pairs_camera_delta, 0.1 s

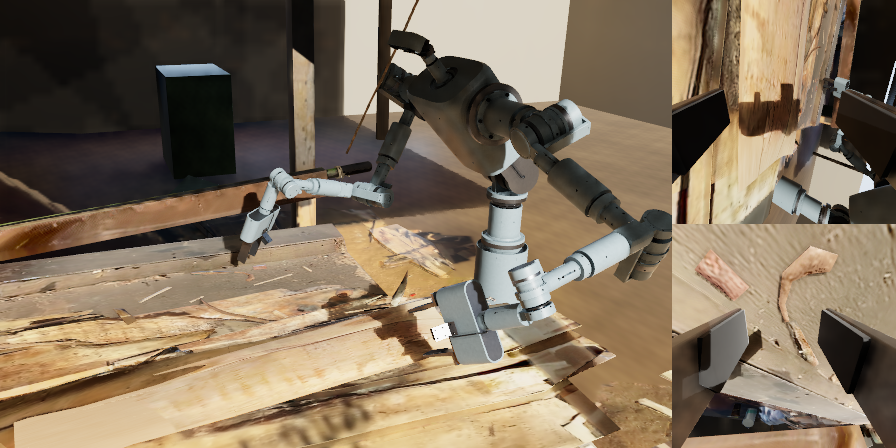R -289 100 2164, -37 80 47, -39 32 -86, 57. L 183 223 1384, -54 24 80, -32 -95 7, 88. Camera 906, 0 -94 -34

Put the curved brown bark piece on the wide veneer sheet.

R: grip=-2 | L: position x=+0 y=+0 z=+0 grip=+1
